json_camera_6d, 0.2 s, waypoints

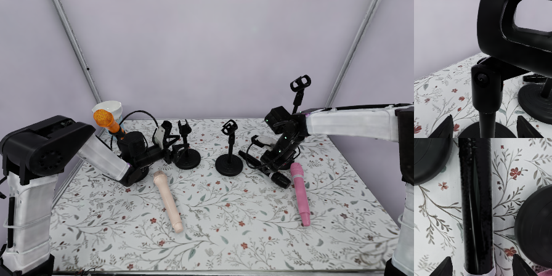R 237 103 691, -9 60 79, 77 -46 44, 59. L -100 15 720, 77 -35 54, 64 49 -59, 62. Camera 579, -1 -77 -64
{"right": {"position": [0.237, 0.103, 0.691], "rotation": [-0.626, -0.656, 0.423, 0.774, -0.457, 0.437], "gripper": 0.059}, "left": {"position": [-0.100, 0.015, 0.720], "rotation": [0.053, -0.798, -0.601, 0.638, 0.490, -0.594], "gripper": 0.062}}

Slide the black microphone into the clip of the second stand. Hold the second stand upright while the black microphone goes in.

{"right": {"position": [0.238, 0.118, 0.701], "rotation": [-0.633, -0.646, 0.426, 0.769, -0.460, 0.445], "gripper": 0.060}, "left": {"position": [-0.090, 0.011, 0.724], "rotation": [0.052, -0.810, -0.585, 0.648, 0.473, -0.598], "gripper": 0.061}}
